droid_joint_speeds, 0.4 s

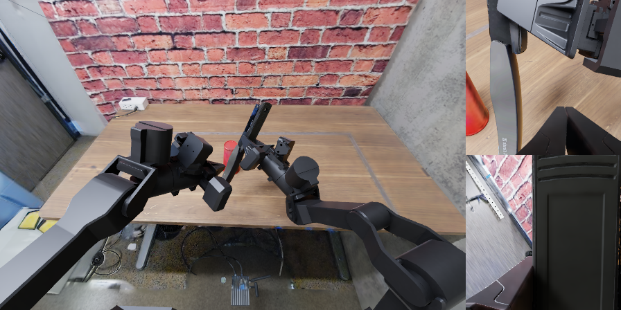R joints 22 104 48 71 -18 40, 437 -14 258, 73 63 24, 64 -52 -57, 31. L joints -22 68 62 -25 22 14, 317 55 273, 59 -65 -48, -74 -67 0, 0. Camera 17 12 637, 69 3 -73, 3 -100 -1

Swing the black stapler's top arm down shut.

[0.08, -0.08, -0.15, 0.24, -0.06, -0.08, 1.00, 0.00, 0.00, 0.00, 0.00, 0.00, 0.00, 1.00]
